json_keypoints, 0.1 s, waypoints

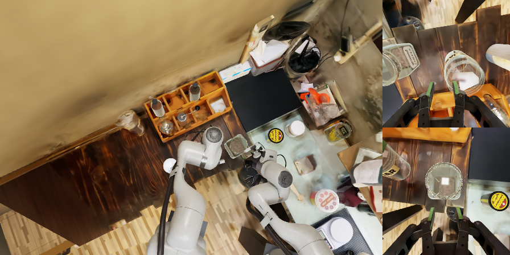R 505 87 166, 27 34 -90, 78 -62 0, 45. L 483 309 180, -1 -1 -100, -59 81 0, 40. Camera 282 342 1552, 20 6 -98, 31 -95 0
{"right": {"points": [471.9, 46.7, 273.9, 479.6, 107.6, 165.8, 530.2, 67.1, 166.0]}, "left": {"points": [484.3, 310.1, 299.5, 465.0, 333.2, 179.5, 500.0, 284.7, 179.5]}}

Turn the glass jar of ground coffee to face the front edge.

{"right": {"points": [471.5, 46.2, 274.1, 479.5, 107.2, 166.0, 530.0, 65.8, 166.1]}, "left": {"points": [554.2, 284.9, 302.7, 515.0, 289.9, 185.5, 555.4, 245.8, 185.4]}}
